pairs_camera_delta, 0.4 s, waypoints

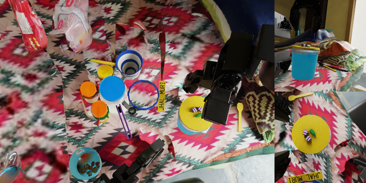R 195 12 729, -1 34 94, -95 -30 9, 62. L 70 158 729, 75 -62 24, 6 42 91, 29. Camera 865, 0 -35 -94

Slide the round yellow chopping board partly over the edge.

R: position x=+8 y=+4 z=+9 rotation rx=-0.7 ry=+1.9 rz=+3.4 grip=+1 | L: position x=+16 y=+0 z=+4 rotation rx=+1.9 ry=-1.0 rz=+1.7 grip=+1
